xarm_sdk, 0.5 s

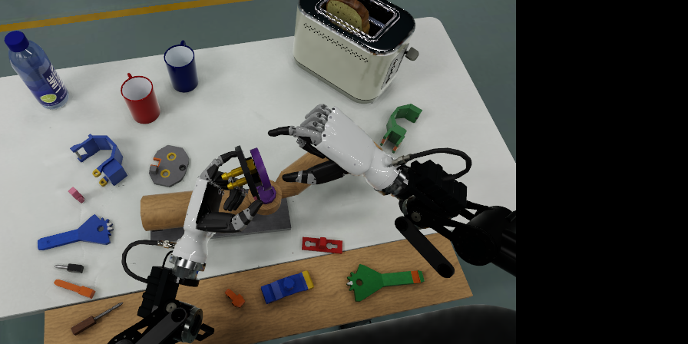R 416 -61 288, -15 98 -17, 47 22 85, 77, tips -59 110 179, -58 201 190, -64 126 142, -82 132 131, -102 138 120. L 399 -8 261, 4 -78 62, 99 12 9, 80, tips 18 105 182, 16 216 187, 28 136 142, 50 141 136, 71 145 129. Camera 98 30 867, 46 -8 -89, -17 -99 0
right.set_servo_cartesian([415.7, -60.8, 288.2, 101.0, -29.6, -176.9])
right.set_gripper_position(708)
right.move_thumb(-59.3, 109.8, 179.0)
right.move_index(-58.2, 200.8, 190.0)
right.move_middle(-63.5, 126.5, 142.2)
right.move_ring(-82.5, 131.8, 130.6)
right.move_little(-101.6, 137.5, 119.9)
left.set_servo_cartesian([399.1, -7.6, 261.0, 7.8, 51.2, -77.0])
left.set_gripper_position(737)
left.move_thumb(18.3, 104.8, 182.4)
left.move_index(16.4, 215.6, 186.5)
left.move_middle(28.2, 135.8, 142.4)
left.move_ring(49.6, 140.7, 135.6)
left.move_little(70.7, 144.9, 128.9)

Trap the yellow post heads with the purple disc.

right.set_servo_cartesian([401.8, -62.6, 274.0, 93.5, -49.2, -177.3])
right.set_gripper_position(794)
right.move_thumb(-59.3, 108.1, 179.2)
right.move_index(-57.1, 203.3, 188.9)
left.set_servo_cartesian([396.8, 0.3, 256.8, 24.8, 70.8, -65.2])
left.set_gripper_position(338)
left.move_thumb(18.0, 104.2, 182.3)
left.move_index(16.6, 215.1, 186.8)
left.move_middle(28.2, 135.8, 142.3)
left.move_ring(49.6, 140.7, 135.5)
